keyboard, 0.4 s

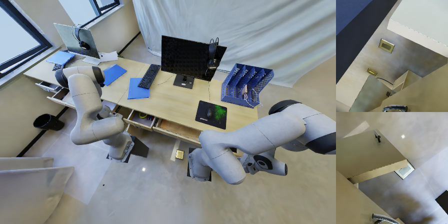R 594 933 33, -45 87 22, -78 -25 -58, 0. L -477 972 373, 79 59 -18, -6 35 93, 0. Camera 867, 0 88 47, 100 0 0

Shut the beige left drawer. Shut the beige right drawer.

R> d13 f47 w3 i7 e15 j1 L> d6 f18 w21 q12 l4
